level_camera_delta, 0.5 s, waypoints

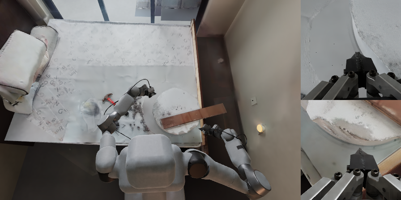R 411 1356 240, -40 86 31, 61 0 79, 0. L 27 1357 580, 60 76 24, 38 -1 -92, 0. Camera 1487, -2 93 36, 100 2 0

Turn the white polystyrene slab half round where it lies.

R499516502500500500500 L502519500500500500500
